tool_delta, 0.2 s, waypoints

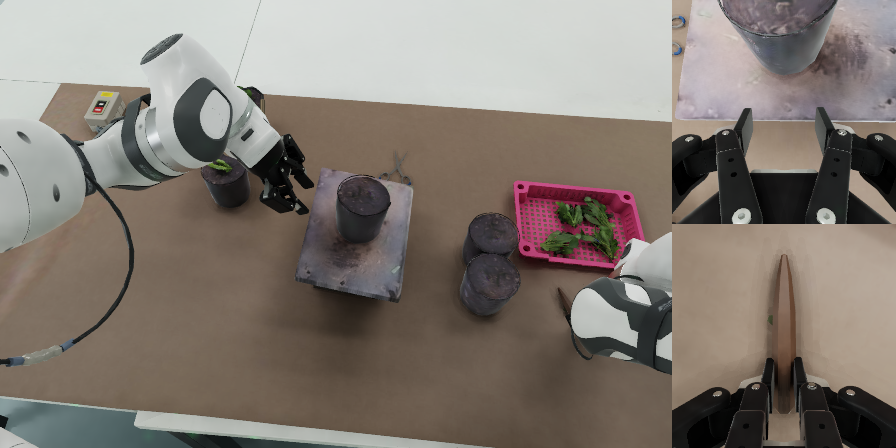R 449 848 328, -2 100 10, 96 -1 27, 17. L -61 693 512, 49 87 -7, -14 0 -99, 56. Camera 864, -1 84 55, 100 1 0

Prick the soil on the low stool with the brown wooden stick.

R501501498500500501483 L500500500500500500501
